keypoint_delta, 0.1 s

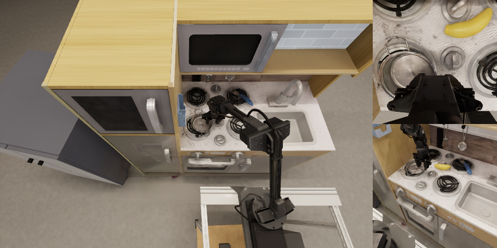R 113 712 361, 0 100 1, 100 0 0, 33. Camera 767, 0 90 44, 100 0 0

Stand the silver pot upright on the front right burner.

R499509500535501497469501498
